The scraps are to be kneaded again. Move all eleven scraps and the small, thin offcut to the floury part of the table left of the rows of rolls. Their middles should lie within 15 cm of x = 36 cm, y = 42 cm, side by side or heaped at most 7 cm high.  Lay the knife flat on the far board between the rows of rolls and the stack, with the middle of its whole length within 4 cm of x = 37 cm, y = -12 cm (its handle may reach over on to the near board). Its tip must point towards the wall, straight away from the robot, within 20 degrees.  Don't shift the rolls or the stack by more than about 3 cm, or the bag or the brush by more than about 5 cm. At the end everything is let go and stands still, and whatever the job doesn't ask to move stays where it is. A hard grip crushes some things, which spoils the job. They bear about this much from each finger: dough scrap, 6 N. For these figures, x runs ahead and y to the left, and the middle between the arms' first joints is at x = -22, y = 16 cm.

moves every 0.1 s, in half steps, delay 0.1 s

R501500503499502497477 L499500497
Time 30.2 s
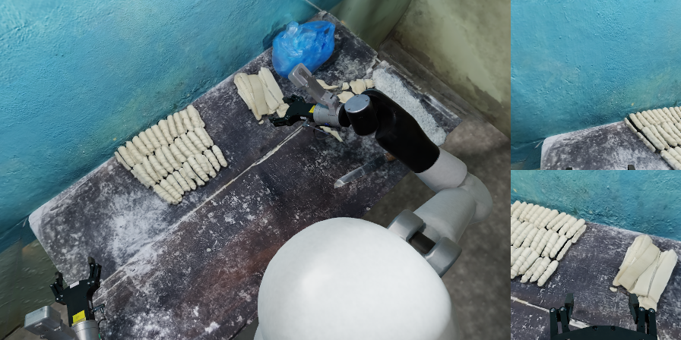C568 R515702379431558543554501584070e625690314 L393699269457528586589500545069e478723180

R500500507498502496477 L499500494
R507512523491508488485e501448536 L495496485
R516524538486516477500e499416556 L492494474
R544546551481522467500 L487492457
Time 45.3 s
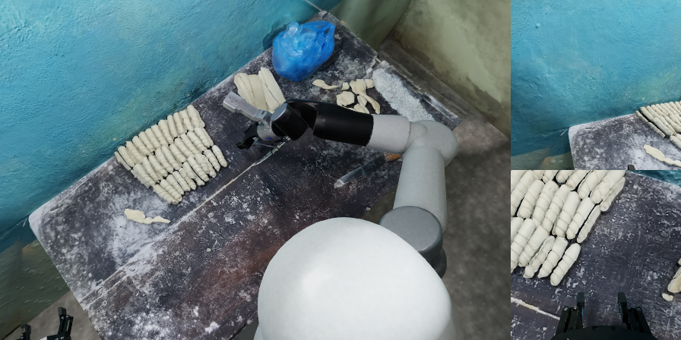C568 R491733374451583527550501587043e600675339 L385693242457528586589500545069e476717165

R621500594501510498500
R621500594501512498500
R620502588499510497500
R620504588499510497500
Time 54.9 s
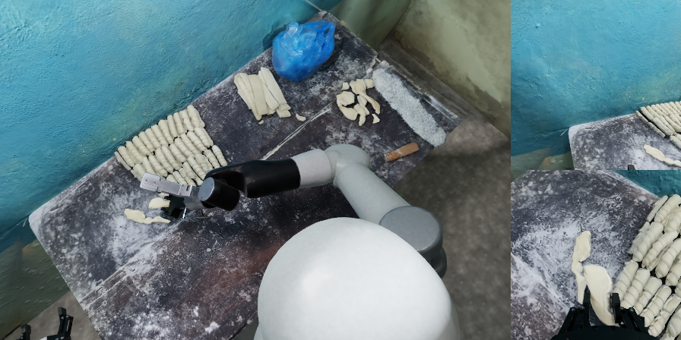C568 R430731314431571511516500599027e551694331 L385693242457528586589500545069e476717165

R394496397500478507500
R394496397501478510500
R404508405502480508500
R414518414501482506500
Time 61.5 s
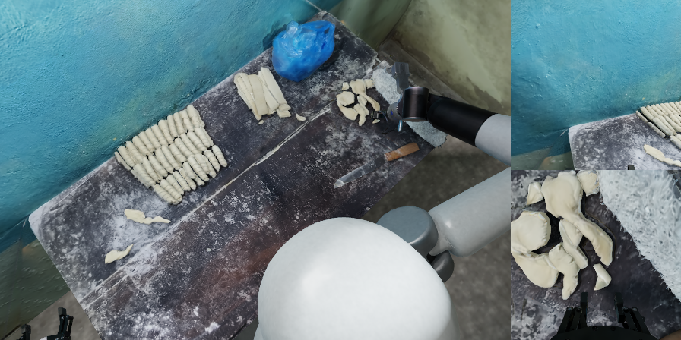C568 R605742396503591540600500492034e634637311 L385693242457528586589500545069e476717165

R500504504
R501510506
R501514506500498500500
R501514506
R502512504500498500500
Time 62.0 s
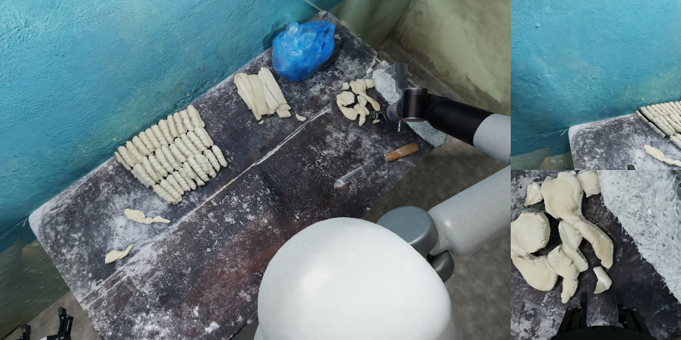C568 R605744397503591541600500492034e634639312 L385693242457528586589500545069e476717165

R502512504500496500500
R504512505e504516500
R502514504500496500500e504518500
R497510508
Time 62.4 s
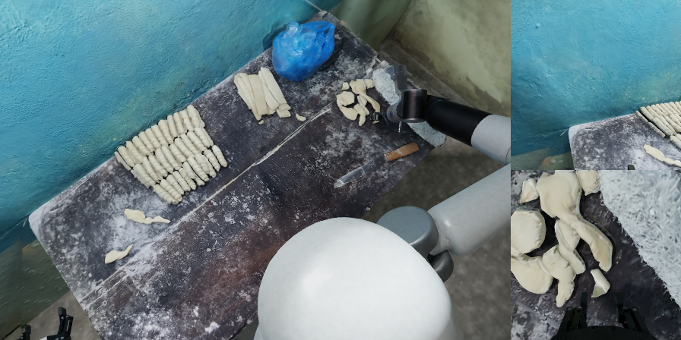C568 R606746398502591541600500495034e634640313 L385693242457528586589500545069e476717165

R500512507
R501514506500496500500
R501510503
R501510503
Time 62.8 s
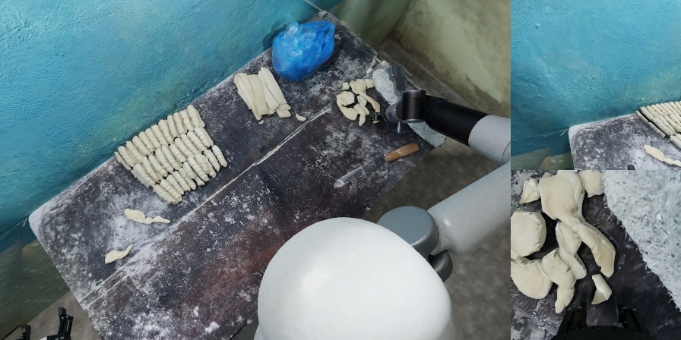C568 R606749399501591541600500497034e634642314 L385693242457528586589500545069e476717165

R501512506
R501514506
R500512504
R499510502
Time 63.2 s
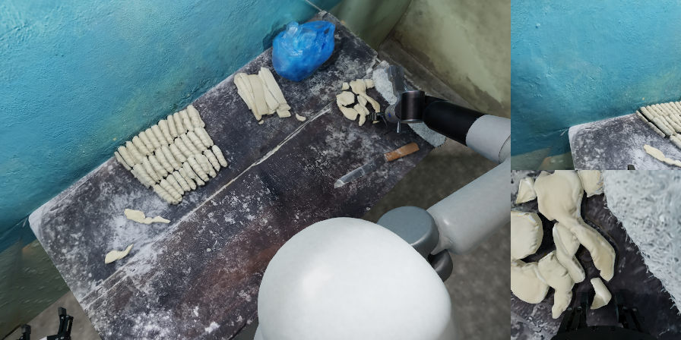C568 R606751400501591541600500497034e634644315 L385693242457528586589500545069e476717165

R501508503
R502506501
hold
R500504500
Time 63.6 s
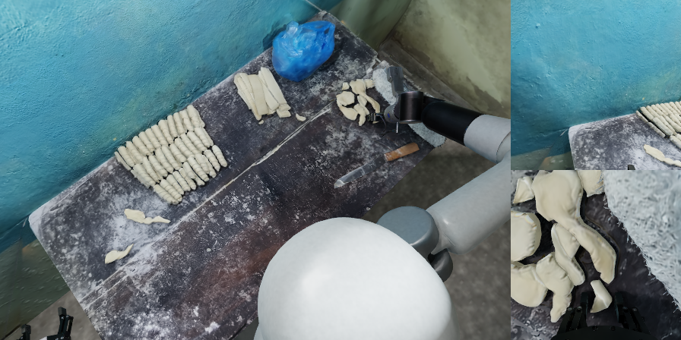C568 R606752400501591541600500497034e633644316 L385693242457528586589500545069e476717165

R498504499
R498504499
R500504500
R500504500
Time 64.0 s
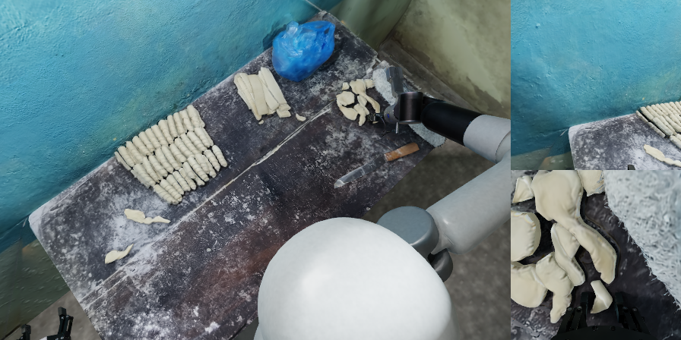C568 R606753401501591541600500497034e633645316 L385693242457528586589500545069e476717165

R500500500
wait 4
R499498497
R499498497500500500484
R501500498500500500484
R502498501500500500490
hold
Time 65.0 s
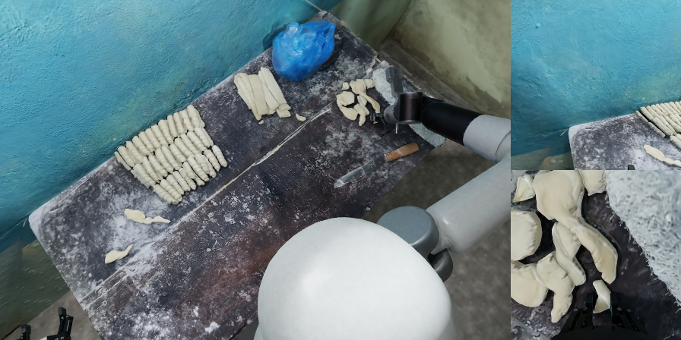C568 R606753400501591541600500497021e633645316 L385693242457528586589500545069e476717165

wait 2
R502492501
R502486501
R500474500
R499464502
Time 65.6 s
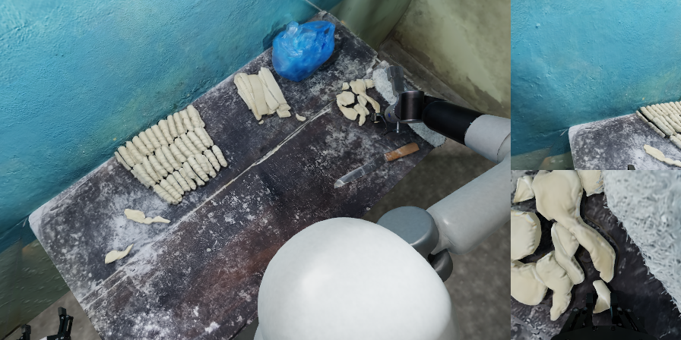C568 R607751400501591540600500497021e634644315 L385693242457528586589500545069e476717165

R500458504
R498456503
R499466502
R501478503
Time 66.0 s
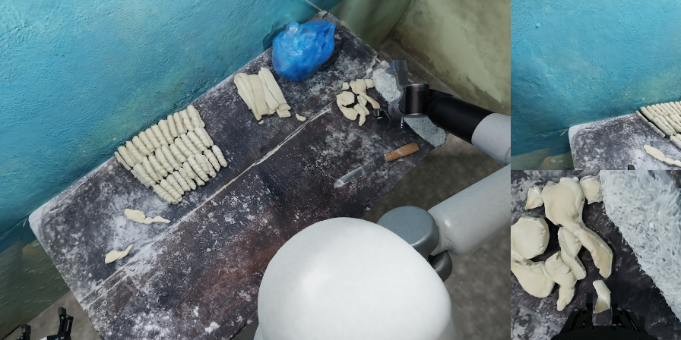C568 R606743400501591540600500497021e635641312 L385693242457528586589500545069e476717165

R499490502
R499494502
hold
hold
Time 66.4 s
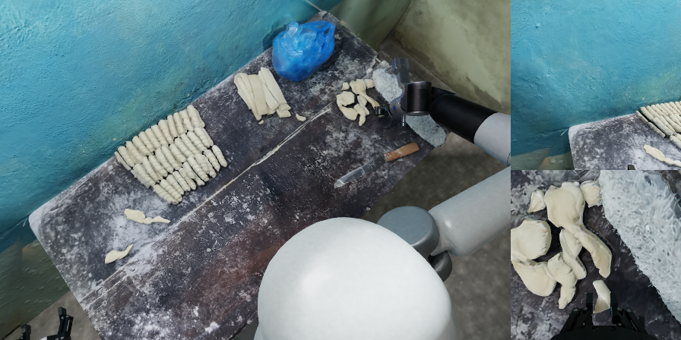C568 R607741400501591541600500497021e635640311 L385693242457528586589500545069e476717165

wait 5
R498490499
R494480499
R471458494502494501500
R448444485502488501500
R414458475502480501500
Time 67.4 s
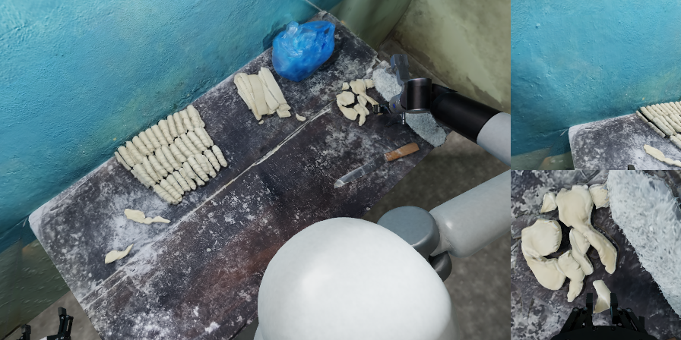C568 R603736399500591541600500500021e636639310 L385693242457528586589500545069e476717165

R387480466500474500500
R368496456499468502500
R358500452501466503500
R360502449500466500500
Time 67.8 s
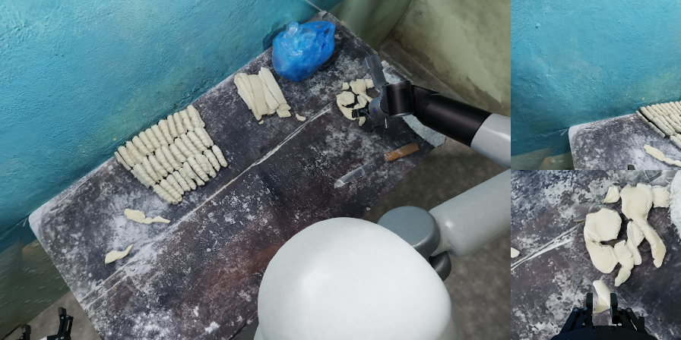C568 R580731391493591540598500519021e635641311 L385693242457528586589500545069e476717165

R358502448499466502500
R358502445501468503500
R359500443501468503500
R357500438498466503500
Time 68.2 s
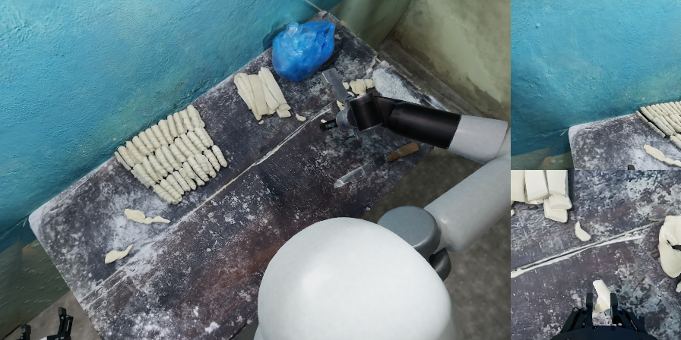C568 R553731381484591538591499540021e630650320 L385693242457528586589500545069e476717165

R359500439498466503500
R359500436499466502500
R361500433501466503500
R358500429500466504500
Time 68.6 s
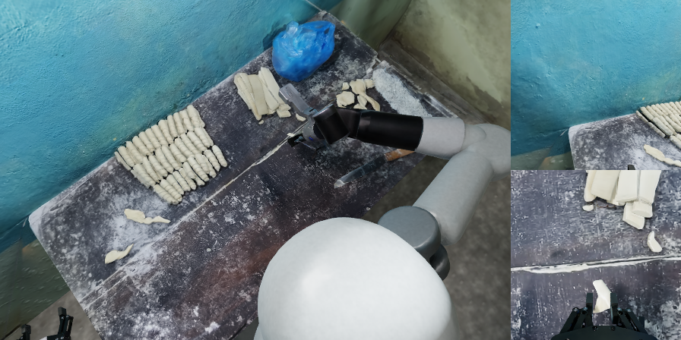C568 R526731369476591533580499560021e619664331 L385693242457528586589500545069e476717165

R363500429498466503500
R365500426498466503500
R368500425499468502500
R369500423499468502500
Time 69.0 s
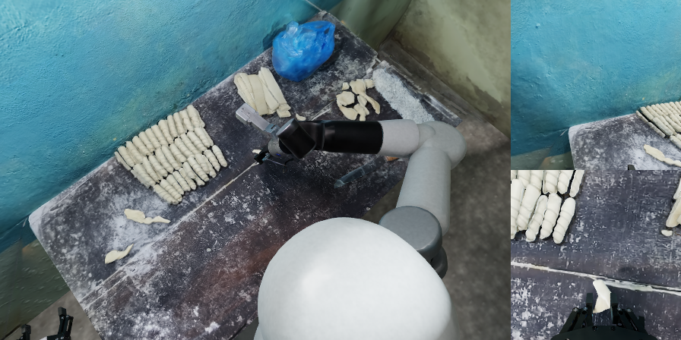C568 R499731355468591527563500577021e599676339 L385693242457528586589500545069e476717165

R368498421499466502500
R371498420499466502500
R372498418499468502500e379496505
R374498415499468502500e379484498
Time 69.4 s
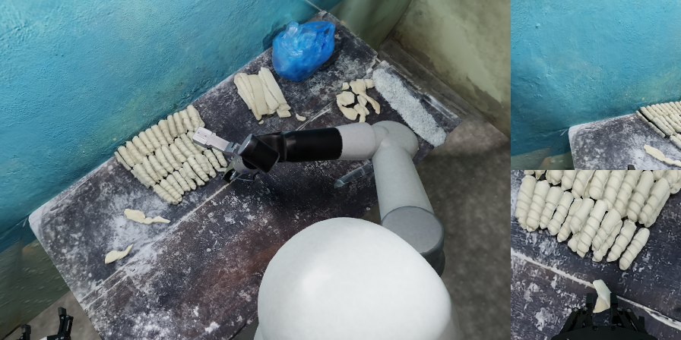C568 R474732340462591518544501590021e575682342 L385693242457528586589500545069e476717165

R376494419502468501500
R378496413502466501500
R378500408500466500500
R382500406500468500500e385474457
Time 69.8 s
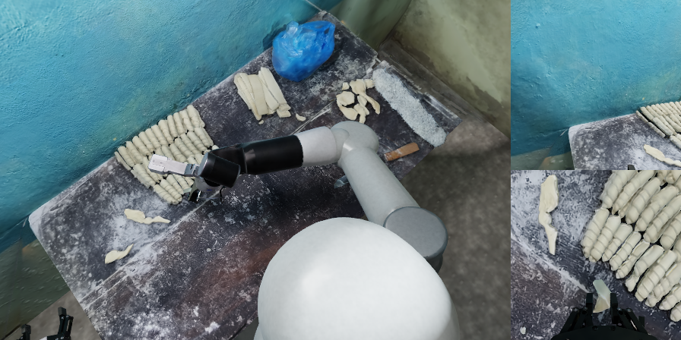C568 R449731324459591509521500598021e551680338 L385693242457528586589500545069e476717165

R383500404499468502500e388462449
R393506418502470501500
R403518421501474498500
R433550437500482500500
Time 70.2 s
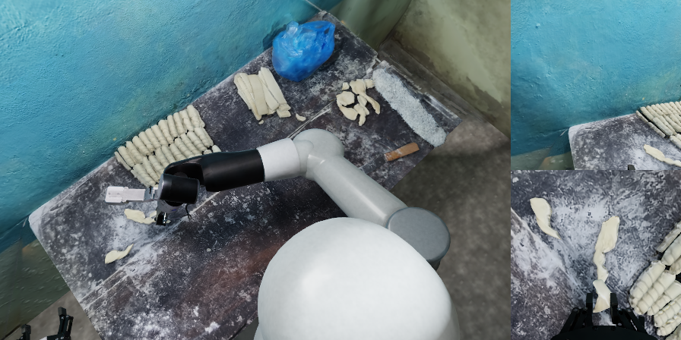C568 R426732306457590499499500600021e531676328 L385693242457528586589500545069e476717165

R456572457500488500500
R484584481499494497500e475494475
R496580488e484498483
R501552503
